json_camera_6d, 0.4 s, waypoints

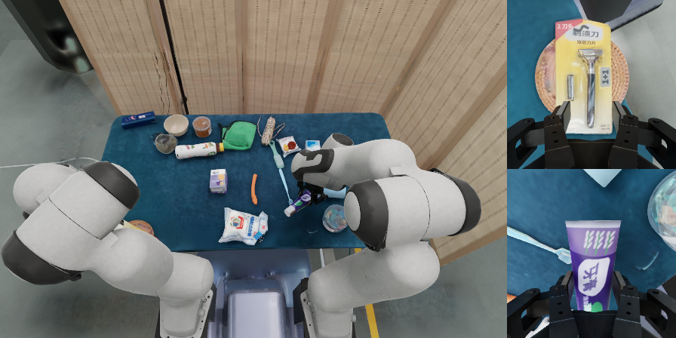R 207 115 1135, -22 64 74, 63 67 -39, 41. L -513 219 1060, 14 64 75, -44 72 -54, 46. Camera 1128, 2 -52 -85
{"right": {"position": [0.207, 0.115, 1.135], "rotation": [0.745, -0.382, 0.546, 0.631, 0.670, -0.391], "gripper": 0.041}, "left": {"position": [-0.513, 0.219, 1.060], "rotation": [0.889, 0.255, -0.381, -0.437, 0.722, -0.536], "gripper": 0.046}}

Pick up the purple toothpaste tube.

{"right": {"position": [0.204, 0.112, 1.124], "rotation": [0.741, -0.383, 0.551, 0.637, 0.661, -0.397], "gripper": 0.002}, "left": {"position": [-0.513, 0.217, 1.057], "rotation": [0.890, 0.256, -0.379, -0.436, 0.722, -0.537], "gripper": 0.046}}
